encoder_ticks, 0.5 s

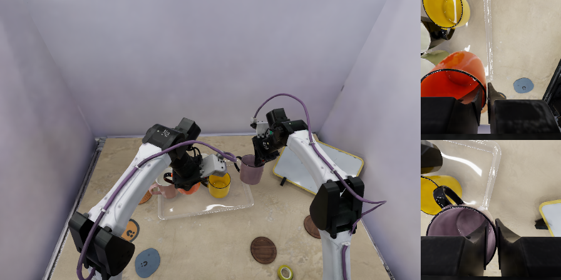R joints 10 127 124 -61 -15 -5, 484 -176 138, 35 32 -88, 36 -91 -19, 11. L joints -31 113 125 -87 15 55, 334 89 220, 7 -35 -93, -100 -6 -5, 6. Camera -50 45 837, 69 -4 -73, -5 -100 1
2159,3492,3454,1353,1876,1988,11,1696,3337,3466,1063,2221,2670,6

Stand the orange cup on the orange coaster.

2121,3289,3289,1192,2132,2546,0,1796,3258,3342,1108,2087,2133,0
